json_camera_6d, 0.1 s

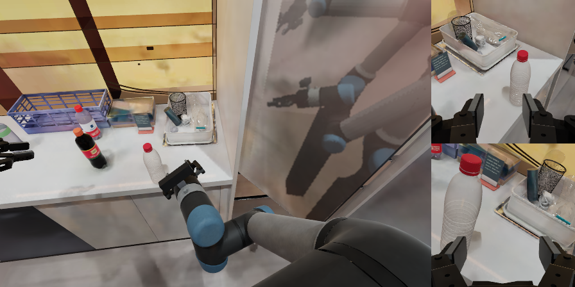R -124 88 698, -37 -33 87, 80 -59 12, 65. L -489 19 532, 61 -11 79, 71 53 -47, 35. Camera 1094, 0 -66 -75
{"right": {"position": [-0.124, 0.088, 0.698], "rotation": [-0.475, -0.738, -0.479, 0.799, -0.589, 0.117], "gripper": 0.065}, "left": {"position": [-0.489, 0.019, 0.532], "rotation": [0.368, -0.842, -0.395, 0.706, 0.529, -0.471], "gripper": 0.035}}

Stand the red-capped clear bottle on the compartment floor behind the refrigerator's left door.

{"right": {"position": [-0.195, 0.066, 0.693], "rotation": [-0.100, -0.785, -0.611, 0.892, -0.342, 0.295], "gripper": 0.065}, "left": {"position": [-0.489, 0.019, 0.532], "rotation": [0.368, -0.842, -0.395, 0.706, 0.529, -0.471], "gripper": 0.035}}
